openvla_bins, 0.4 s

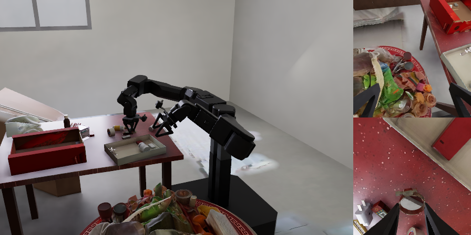R -276 78 1913, 0 94 34, -37 32 -87, 36. L -93 60 1429, -78 63 6, -19 -33 92, 99. Base. Camera 803, 0 -94 -34

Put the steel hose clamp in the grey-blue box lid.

130 127 123 129 135 127 0 128 128 128 128 128 128 253 128 128 128
